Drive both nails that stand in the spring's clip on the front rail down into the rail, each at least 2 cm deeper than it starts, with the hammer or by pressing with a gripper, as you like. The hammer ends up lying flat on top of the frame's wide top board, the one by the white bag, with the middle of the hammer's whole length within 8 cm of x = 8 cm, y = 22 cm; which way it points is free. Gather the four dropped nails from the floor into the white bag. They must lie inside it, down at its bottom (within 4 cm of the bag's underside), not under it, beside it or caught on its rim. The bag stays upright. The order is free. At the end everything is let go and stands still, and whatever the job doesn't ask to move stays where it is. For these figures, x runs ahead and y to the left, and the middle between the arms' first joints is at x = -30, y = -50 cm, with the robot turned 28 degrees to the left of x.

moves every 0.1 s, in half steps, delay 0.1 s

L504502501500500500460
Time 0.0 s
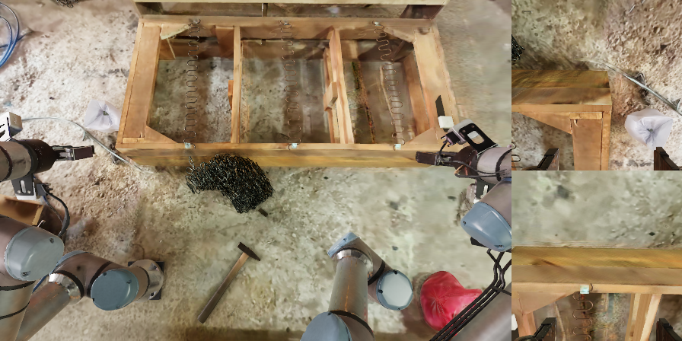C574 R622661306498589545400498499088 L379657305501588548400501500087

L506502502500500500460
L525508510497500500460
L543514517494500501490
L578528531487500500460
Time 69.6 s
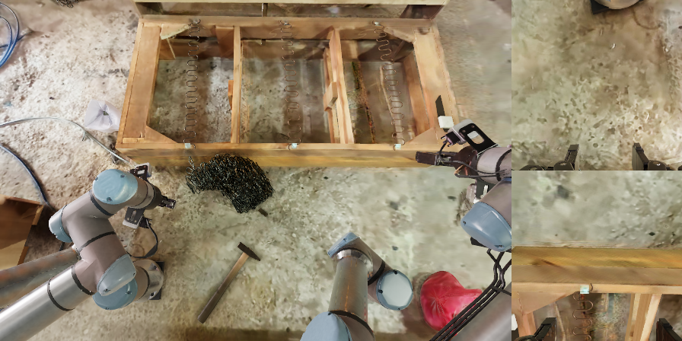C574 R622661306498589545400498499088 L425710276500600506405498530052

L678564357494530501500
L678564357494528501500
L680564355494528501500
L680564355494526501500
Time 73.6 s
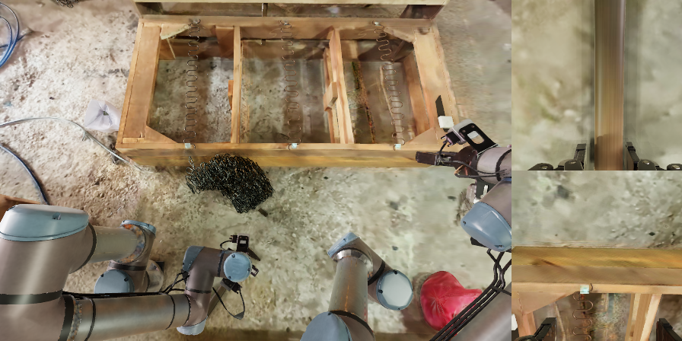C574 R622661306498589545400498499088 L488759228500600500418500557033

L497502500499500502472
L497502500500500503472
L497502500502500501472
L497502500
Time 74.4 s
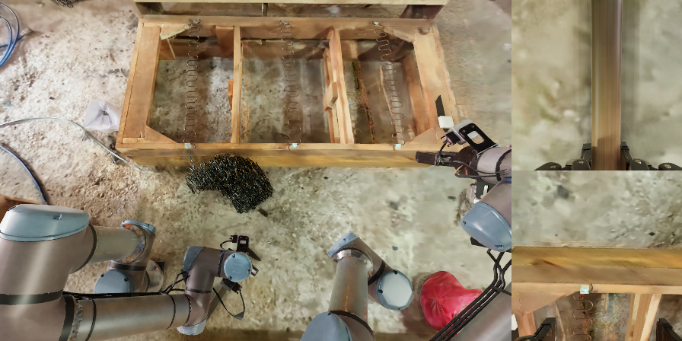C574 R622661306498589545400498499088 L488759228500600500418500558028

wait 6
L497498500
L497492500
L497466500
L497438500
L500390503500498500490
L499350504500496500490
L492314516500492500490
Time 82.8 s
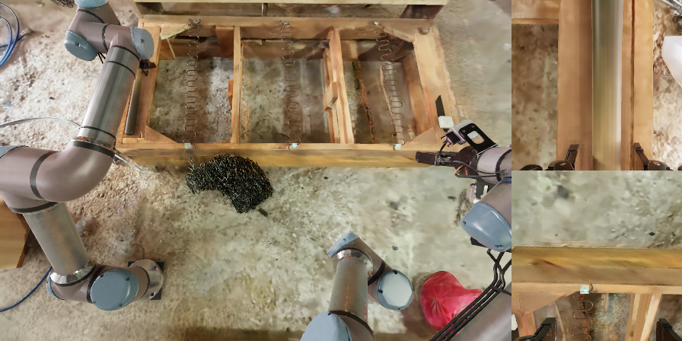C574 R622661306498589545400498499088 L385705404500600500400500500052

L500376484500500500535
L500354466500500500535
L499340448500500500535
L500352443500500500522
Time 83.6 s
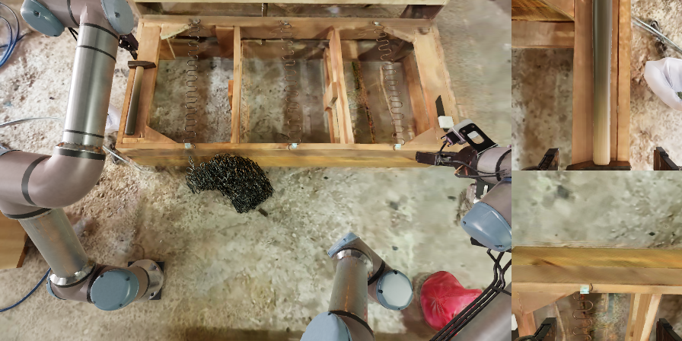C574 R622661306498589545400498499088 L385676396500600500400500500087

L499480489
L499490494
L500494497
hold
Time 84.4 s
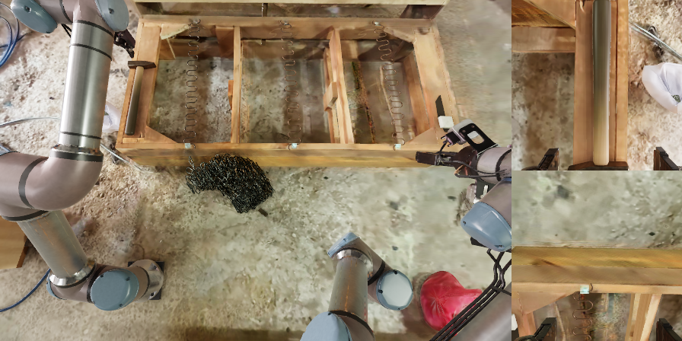C574 R622661306498589545400498499088 L385672394500600500400500500087

hold
hold
hold
hold
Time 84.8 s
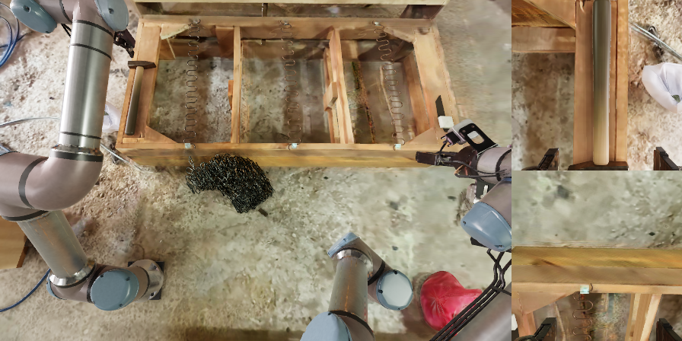C574 R622661306498589545400498499088 L385672394500600500400500500087

hold
hold
hold
hold
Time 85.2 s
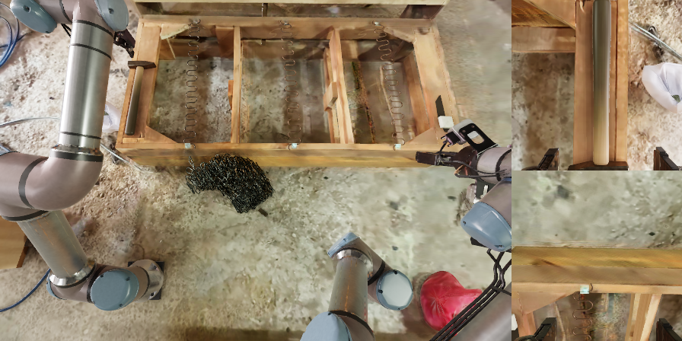C574 R622661306498589545400498499088 L385672394500600500400500500087

done
